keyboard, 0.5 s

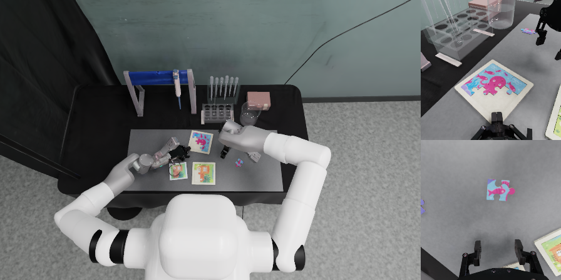R 86 1139 406, -3 100 1, -55 0 -83, 51. L -101 1169 428, 73 47 50, 56 0 -83, 0. Camera 1186, 1 93 38, 100 -1 0

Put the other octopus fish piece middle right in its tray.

R> d51 f19 s38 k1 e5 l1 x1
